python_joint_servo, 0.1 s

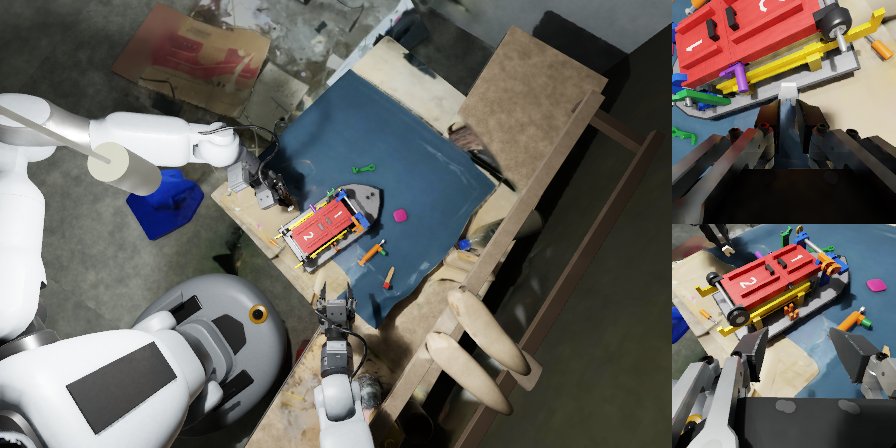R joints 42 42 -123 113 81 13 9, 443 -74 136, 46 63 -63, 81 -58 1, 59. L joints 1 -28 59 -92 -11 -9 42, 468 197 70, 17 -55 -82, -90 24 -36, 17. Camera 463 -40 1087, 8 11 -99, 81 -59 0
right.servo_j([0.733, 0.739, -2.138, 1.979, 1.416, 0.232, 0.159])
right.gripper.move(0.059)
left.servo_j([0.010, -0.483, 1.028, -1.598, -0.198, -0.158, 0.728])
left.gripper.move(0.017)

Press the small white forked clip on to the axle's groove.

right.gripper.move(0.060)
left.servo_j([0.035, -0.460, 1.015, -1.583, -0.342, -0.182, 0.757])
left.gripper.move(0.000)
